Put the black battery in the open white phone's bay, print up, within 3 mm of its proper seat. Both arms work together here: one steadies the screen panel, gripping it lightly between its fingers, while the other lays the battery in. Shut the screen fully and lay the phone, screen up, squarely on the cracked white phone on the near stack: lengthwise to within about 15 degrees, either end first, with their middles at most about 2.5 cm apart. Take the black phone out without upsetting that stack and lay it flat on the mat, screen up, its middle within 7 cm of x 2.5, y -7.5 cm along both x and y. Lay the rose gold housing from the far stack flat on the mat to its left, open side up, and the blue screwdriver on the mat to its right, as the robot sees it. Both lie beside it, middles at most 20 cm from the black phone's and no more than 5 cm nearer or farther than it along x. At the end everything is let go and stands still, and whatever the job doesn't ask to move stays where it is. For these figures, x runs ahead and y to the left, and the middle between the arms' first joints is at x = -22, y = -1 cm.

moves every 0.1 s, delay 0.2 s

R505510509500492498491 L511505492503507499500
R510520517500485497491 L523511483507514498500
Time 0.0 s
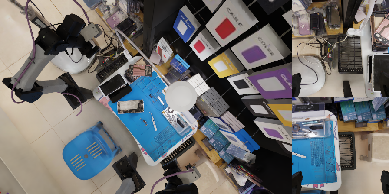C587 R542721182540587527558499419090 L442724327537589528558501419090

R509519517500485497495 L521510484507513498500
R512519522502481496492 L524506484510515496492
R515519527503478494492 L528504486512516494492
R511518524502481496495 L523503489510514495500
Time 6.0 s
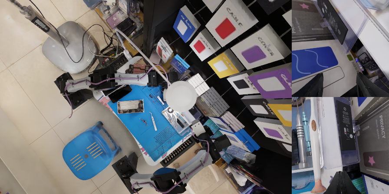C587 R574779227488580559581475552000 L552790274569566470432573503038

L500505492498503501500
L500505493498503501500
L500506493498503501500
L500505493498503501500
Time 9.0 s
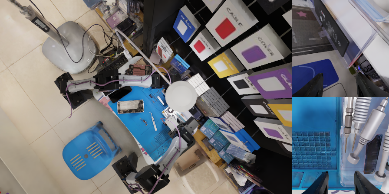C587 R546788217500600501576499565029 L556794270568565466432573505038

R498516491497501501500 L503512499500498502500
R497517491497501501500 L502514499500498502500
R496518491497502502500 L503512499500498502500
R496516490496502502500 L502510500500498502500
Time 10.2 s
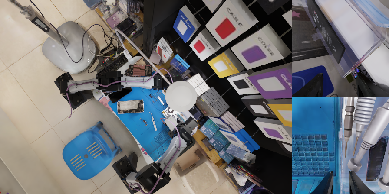C587 R546793217501600501576499565016 L558798269567566466431572505038

R499500496499500501495 L499503500
R497500495499500501495 L498503500
R496500494 L498503499
R496500494 L498503499
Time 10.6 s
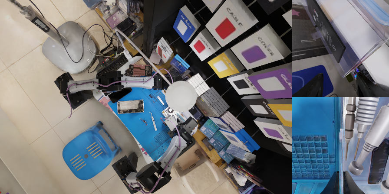C587 R546794217501600501577499564003 L558798269567566467431572504038

R496500494 L498503499
R496500494 L498503499
R496500494498499502505 L498502499
R496500494 L498503499
R496500494 L498503499
R496500494 L498502499
R496500495 L498502499
R496500495 L498502499
R496500494 L498502499
R496500494 L498502499
R496500495 L498502499
R496500495 L498502500
R496500495 L499502500
R496500495 L498502500
R496500495 L498502500
R496500495 L498502500
R496500495 L498502499
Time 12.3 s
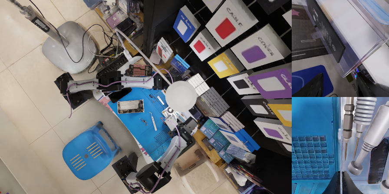C587 R546794217501600501577498564002 L558799269567566467431572504038

R496500495 L498502500
R498500496 L501501497
R499500497 L504500495500500500500
R499500497 L507499494500501498500
R499500497 L509499492500502496500
R499500497 L510498492501505493500
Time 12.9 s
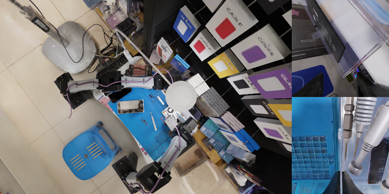C587 R546794217501600501577498564002 L558799269567566467431572504038

R499500497 L510495492502507490500
R499500497 L511492493503509486500
L511488494502510483500
R501500502 L510485495501511481500
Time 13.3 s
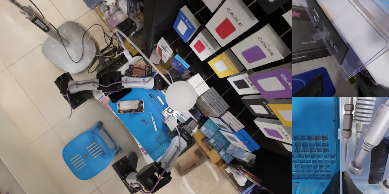C587 R546794216500600500577500563002 L559799268569565467433574507038

R501500503 L509481496501511480500
R501501503 L507478497502510479500
R501501503 L507475498502508480500
R501501503501499499514 L506472499501509479500
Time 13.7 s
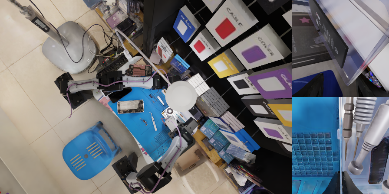C587 R546793216498600499577502564002 L561798268574555462445583512037

R501501503501499499512 L507470501500510479500
R502499503501500499522 L507472501500508482500
R505496507503502497514 L507474502500506486500
R505490507503502497514 L507475500500504489500
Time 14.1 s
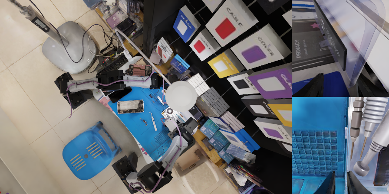C587 R545794214497600497576505565016 L561796267578545457457589515037

R505484507503502497507 L507475501500503490500
R508469510504502497500 L508476502500503490500
R511456514504502497500 L508476503500502490500
R511460514505502496500 L508476502500502491500
